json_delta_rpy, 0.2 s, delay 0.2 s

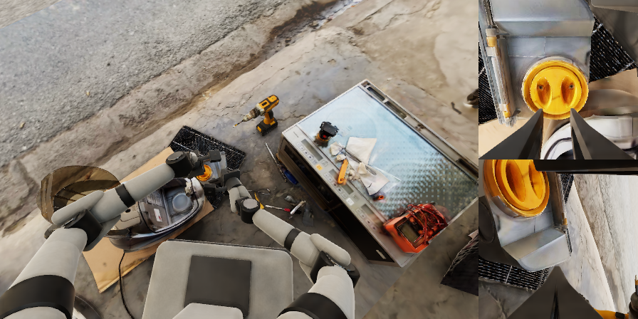R 476 32 157, 71 51 -49, 57 0 82, 0. L 472 131 159, 6 -5 -100, -93 -36 -4, 24. Camera 196 -109 956, 38 9 -92, 8 -99 -7

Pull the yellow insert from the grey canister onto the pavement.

{"right": {"position": {"x": 1.9, "y": 0.5, "z": 0.1}, "rotation": {"roll": 0.5, "pitch": -0.8, "yaw": 0.2}}, "left": {"position": {"x": 0.2, "y": 0.2, "z": -0.7}}}
